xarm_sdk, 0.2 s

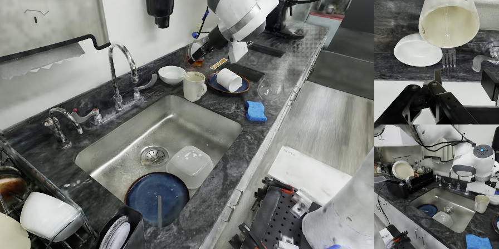R 643 -232 192, 65 7 -76, -9 100 2, 55. Camera 214 446 531, 41 -64 -65, -81 -59 6
arm.set_servo_cartesian([642.6, -232.5, 191.8, 178.9, 40.6, -175.5])
arm.set_gripper_position(535)

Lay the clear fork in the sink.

arm.set_servo_cartesian([651.2, -236.5, 197.7, 180.1, 42.0, -174.2])
arm.set_gripper_position(533)
